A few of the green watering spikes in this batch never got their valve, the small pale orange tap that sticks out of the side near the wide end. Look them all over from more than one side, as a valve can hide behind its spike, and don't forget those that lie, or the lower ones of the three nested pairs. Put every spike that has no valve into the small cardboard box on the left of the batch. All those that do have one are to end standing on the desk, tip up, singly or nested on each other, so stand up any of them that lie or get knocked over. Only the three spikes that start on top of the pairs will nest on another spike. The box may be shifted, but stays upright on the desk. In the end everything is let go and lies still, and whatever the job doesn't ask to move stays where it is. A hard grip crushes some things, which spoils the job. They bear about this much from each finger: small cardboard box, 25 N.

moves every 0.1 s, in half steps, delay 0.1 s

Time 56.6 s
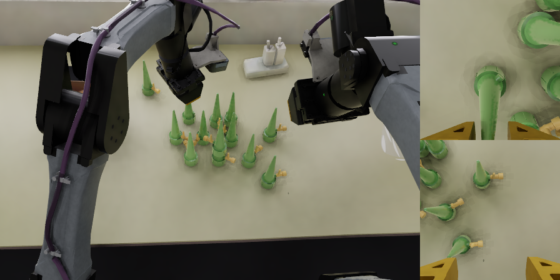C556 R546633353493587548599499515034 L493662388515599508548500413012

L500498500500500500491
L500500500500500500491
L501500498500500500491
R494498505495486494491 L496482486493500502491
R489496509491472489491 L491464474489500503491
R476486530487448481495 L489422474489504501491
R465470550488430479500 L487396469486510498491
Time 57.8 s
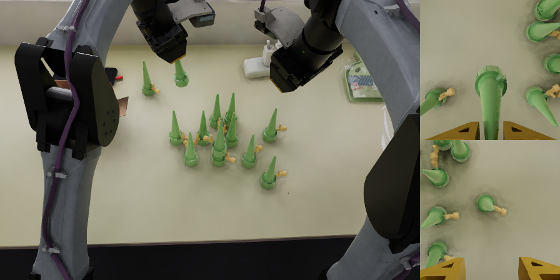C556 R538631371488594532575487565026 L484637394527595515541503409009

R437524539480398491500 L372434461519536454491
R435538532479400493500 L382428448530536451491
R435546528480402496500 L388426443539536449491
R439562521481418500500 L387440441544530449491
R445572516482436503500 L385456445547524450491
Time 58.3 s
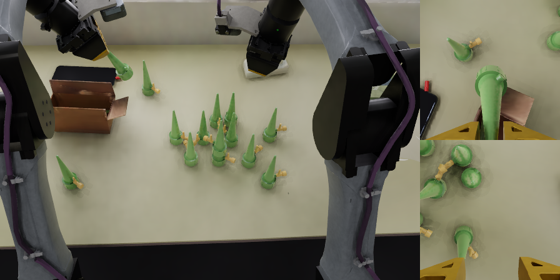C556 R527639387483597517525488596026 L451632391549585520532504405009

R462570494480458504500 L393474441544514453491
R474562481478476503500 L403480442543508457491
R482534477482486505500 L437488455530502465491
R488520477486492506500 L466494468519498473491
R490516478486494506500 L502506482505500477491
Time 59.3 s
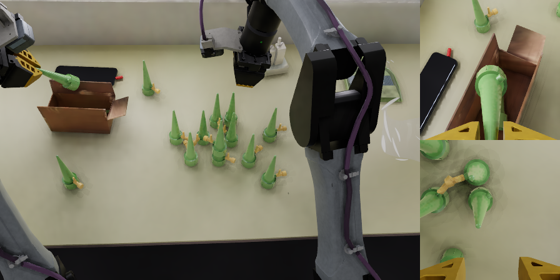C556 R522651389480598504503496600026 L423637383566566535534515407009

R497502489494500500500 L519500493499500485491
R500502494 L519500491499500485491
L517498493498500487491
L512494495501502492491
R501496504 L507492498
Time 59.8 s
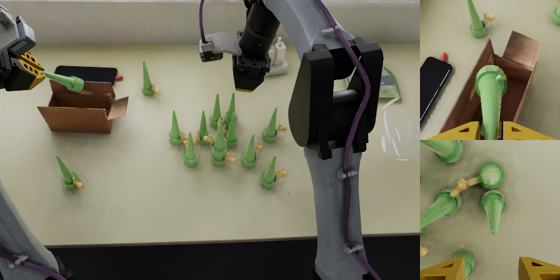C556 R521652387480598500502501600026 L425638382569563534534513407009

R501496504 L506494495
R501496504 L504496495
R501496504 L504498495
R501496504 L502498494
R501496503 L501500496
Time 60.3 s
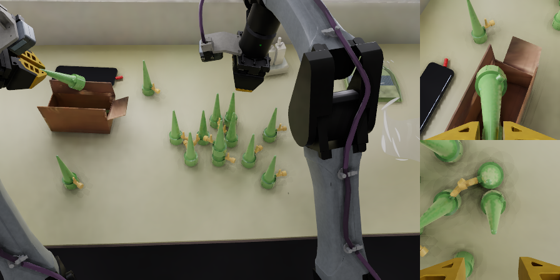C556 R521652387480598500502501600026 L426638382571562535534514407009

hold
hold
hold
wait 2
R495518509506500502500 L501516504494498500491
R488536517508500502500 L503532509487498500491
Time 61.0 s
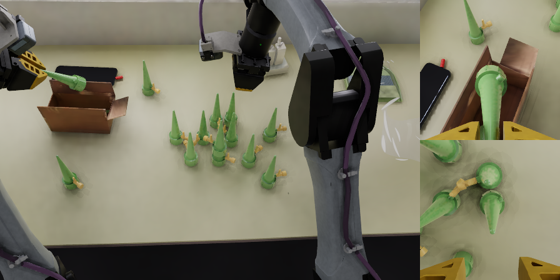C556 R521651387480598500502500600026 L426637382571562534534512407009

R486556512506500502500 L508556515480498498491
R485554508506500502500 L510576520473498498491
R488544505506500502500 L510584522471498499491
R491528503508502502500 L509584526472496504491
R493508508510502503500 L504572527477496505491
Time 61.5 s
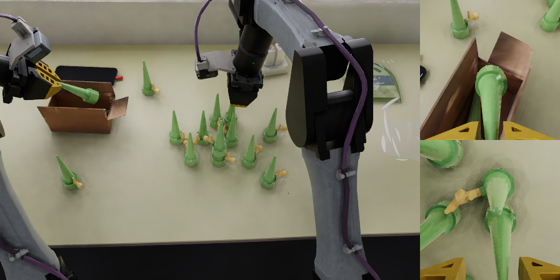C556 R519664385481598496501504600026 L431650384576562522533494406009

R497494510510502503500 L500564525481498507491
R496482511511502504500 L494550525487498507491
R498482508510500503500 L491542520491498508491
R498482506508500502500 L489528513496498507491
R499482504508500502500 L489516509498498508491
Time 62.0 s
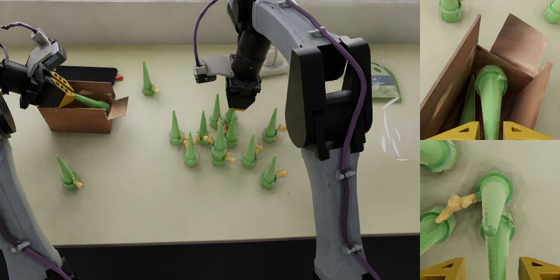C556 R519666386480598497502503600026 L433659386576563516533483407009

R499482504508500502500 L488510511501498509491
R499482502506500502500 L489510509501498509491
R499484504 L489510509501498509491
R499490502 L489510509501500509491
L489508507502500507491
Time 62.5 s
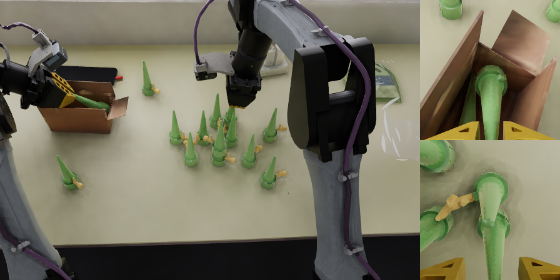C556 R519664387480598500502500600026 L432659387576563516533483407009

L492506506
L496506505
L497504503
hold
hold
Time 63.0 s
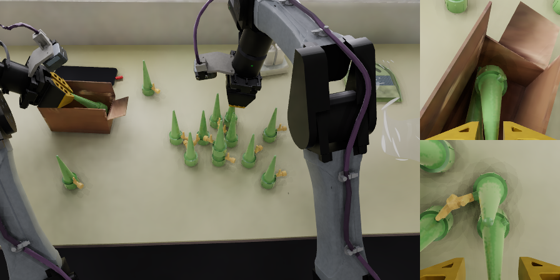C556 R519664387480598500502500600026 L431660388574566516534485407009

hold
hold
R500500500500500500475 L501498498500500500514
R500500500500500500475 L501498498500500500509
R500500500500500500491 L501500498500500500507
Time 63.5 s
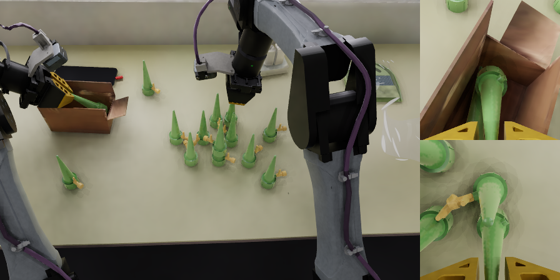C556 R519664387480598500502500600010 L431660388574566516534485407019

R500500500500500500491
R500500500500500500491
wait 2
R501480496 L501478496
R502460492502500501491 L502456494
R503420490508500502491 L494428486496486511500
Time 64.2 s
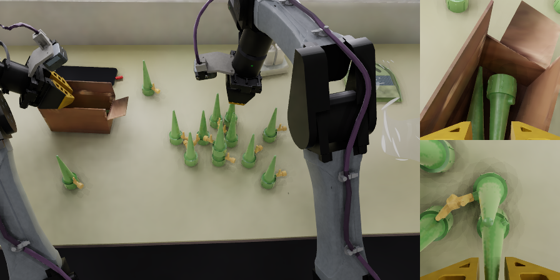C556 R519663387480598500502500600010 L431660388574566516534485407018

R503382490513500504491 L484400476491472522500
R494356498520504509491 L480388445483454533540
R487348502521506513491 L474382429483440541540
R453370523526514523491 L473402412480428542540
R422392540528518532491 L470426411482418543536
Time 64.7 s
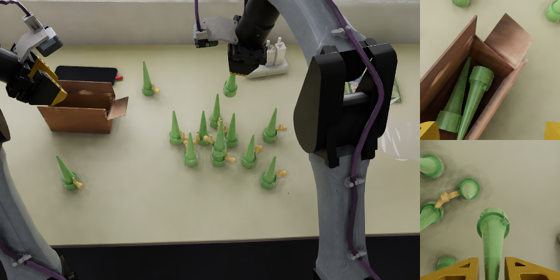C556 R517640390475595516504484599010 L431645379560577523553484417061

R382440547522520543491 L466454409488410538527
R353470554520520550491 L461468412493404536510
R338498554513520557491 L461478416503408530500
R331506549512518561491 L460482422510410528500
R331496537509516566491 L466490441514430521500
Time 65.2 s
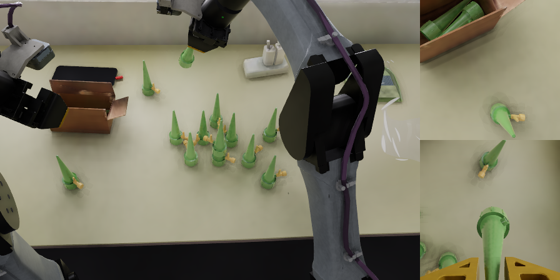C556 R494632395456585530518476595010 L431637357528589535588490454092

R330478528511514571491 L469492459514446517500
R331458511510510574491 L470492488513466512500
R331444497507506576491 L472494502512478510500
R337438480506500575491 L474492511512486510500
R343438465502496574491 L476490509512490510500
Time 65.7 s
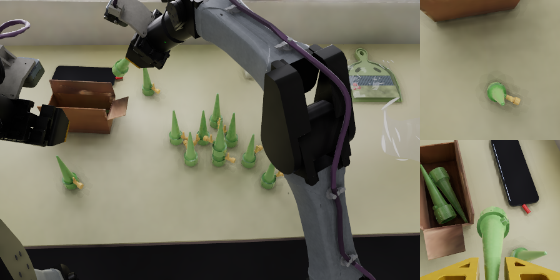C556 R463638393432567530531489594010 L430637349514590541597496476092

R374464462502494561491 L479488508512492510500
R397482467503492549491 L481488507510492509500
R434502490504496535491 L484488505508494507500
R460514508505498523491 L490490505506498506500
R477510518507500517491 L495496503
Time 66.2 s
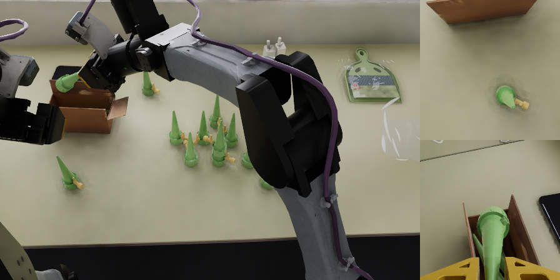C556 R443640383417550524529502596010 L427636350510589545598499480092

R484516518505500510491
R489522515504500508491
R489524513503500505491
R491526514
R492526512
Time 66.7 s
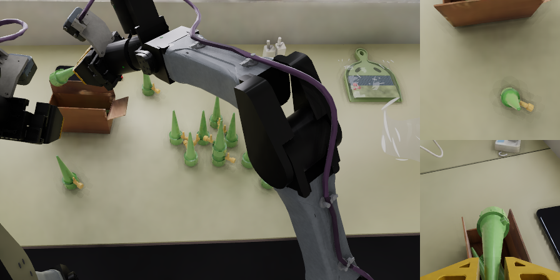C556 R441638384414545526529501596010 L427636350508588546598501481092

R493528510
R495528509
R498518506
R499502504
R501490504
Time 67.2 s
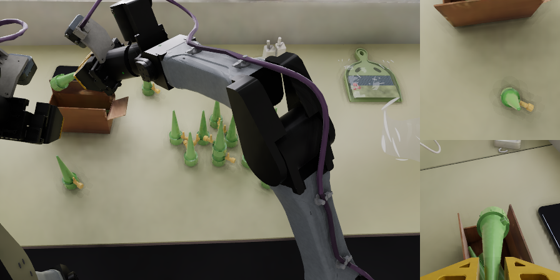C556 R440643385414545525529501596010 L427636350508588546598501481092

R501490503
R501494503
R502494501
R502494501
R500494500
R500494500
R500494500
R500494500
R500494500
R500494500
R500494500
R500494500
R500494500
R500494500
R494508505503500503491
R488520511505502504491
R483550514
R477584514
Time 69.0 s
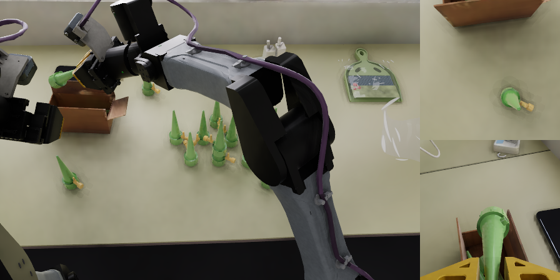C556 R439642386413542526529500596010 L427636350508588546598501480092

R477610512497500497491
R480622504494500494491
R484602499494500494491
R485576495
R487548494
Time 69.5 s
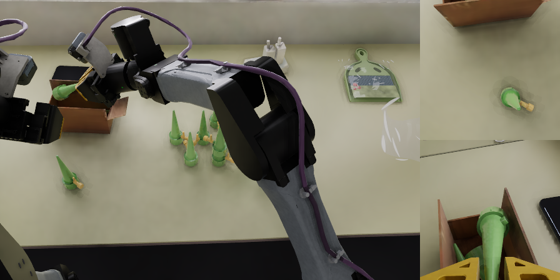C556 R437655388413543526529501596010 L427636350508588546598501480092

R490538493
R492536491
R494540492
R496542492495502496491
R496542492495502494491
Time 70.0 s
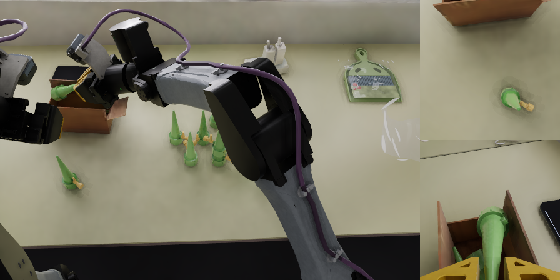C556 R436656389413541526528500596010 L427636350508588546598501480092

R496540492495502494491
R499528496
R502514501
R503498505
R502494507
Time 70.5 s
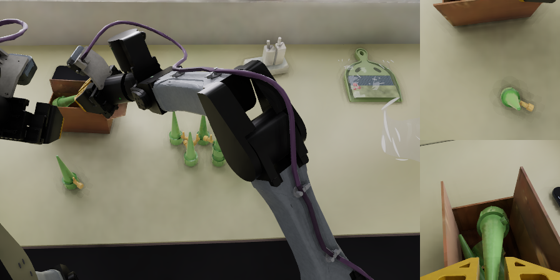C556 R435661387414544525528501596010 L427636350508588546598501480092

R503494505
R501496503
R501494503
R501494503
R501496503
R501494503
R501496503
R501496503
R501496503
R500496500
R500496500
R500496500
R500496500
R500496500
R500496500502500501514
R500496500500500500509
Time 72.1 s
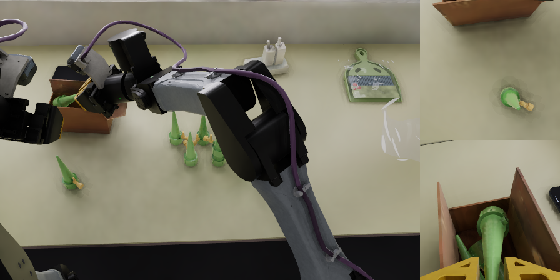C556 R435661387414544526529501596010 L427636350508588546598501480092

R500496500500500500507
R500496500
R500496500
hold
hold
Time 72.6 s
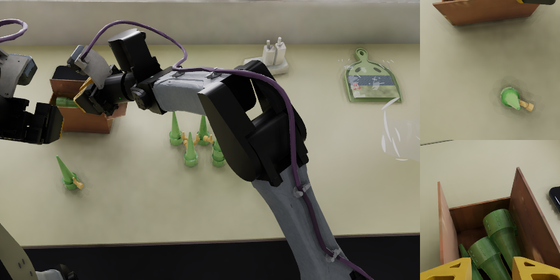C556 R435661387414544526529501596019 L427636350508588546598501480092

R503484499498500499500
R506470495495500496500
R526438498492508493500
R545400504492514491500
R583376503490526491540
R614360505491534489540
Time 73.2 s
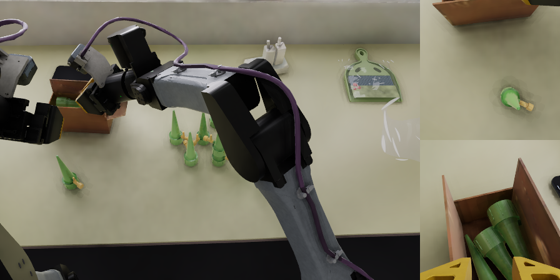C556 R438658386417550525531505595028 L427636350508588546598501480092

R645378498490540486540
R664416487483544482535
R667460469476544478526
R664484458472544476509
R665494449472544476500
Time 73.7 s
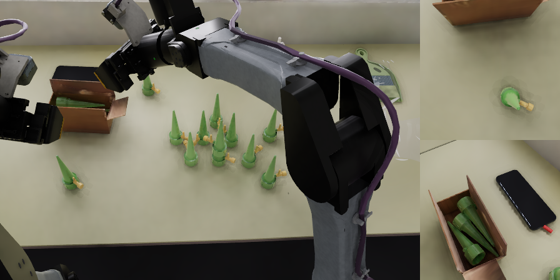C556 R466633385429556543555506583092 L427636350508588546598501480092

R668492446474544477500
R668494446476546478500
R669500444476546478500
R667512437474546477500
R666522433472546476500
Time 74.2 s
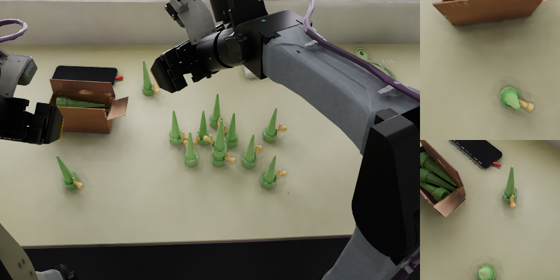C556 R496628376449567554577507564092 L427636350508588546598501480092

R665528429470546476500
R662530425470546476500
R658532420469548478500
R655534415467548477500
R644532411469546480500
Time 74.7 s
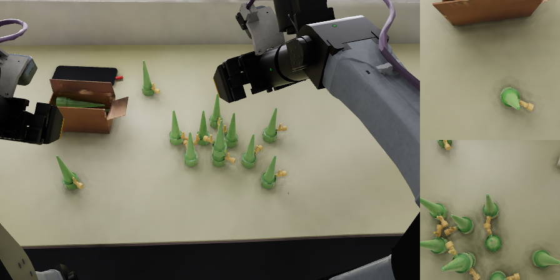C556 R526629366474578556592504538092 L427636350508588546598501480092

R631528409470542482500
R601526421475534486500
R574522433478524489500
R541520450483514493500
R525520462485508495500
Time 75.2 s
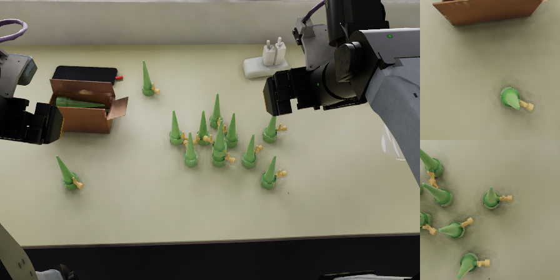C556 R544630357490584553598500518092 L427636350508588546598501480092

R514518469489506496500
R513516473490504497500
R512516475490504497500
R512514476490504497500
R509510480492504498500
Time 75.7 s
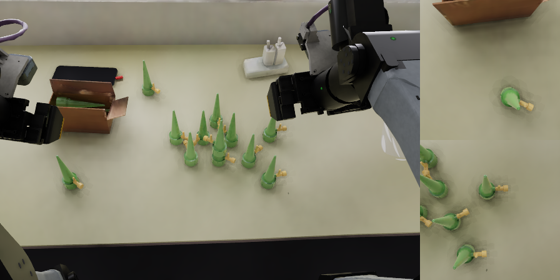C556 R544631355491586551598500517092 L427636350508588546598501480092

R507506485
R503504490
R501502496
hold
hold
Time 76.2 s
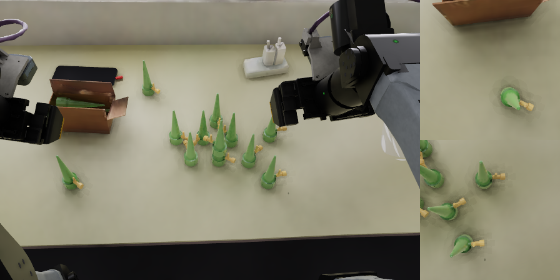C556 R545632353493587548599500516092 L427636350508588546598501480092

hold
hold
hold
hold
hold
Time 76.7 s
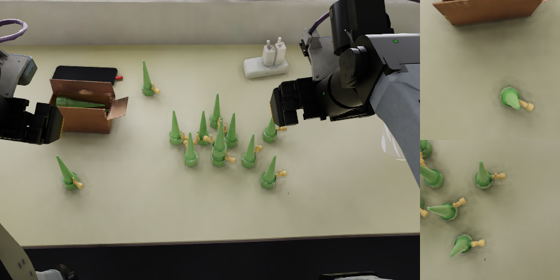C556 R545632353493587548599500516092 L427636350508588546598501480092

hold
hold
hold
hold
hold
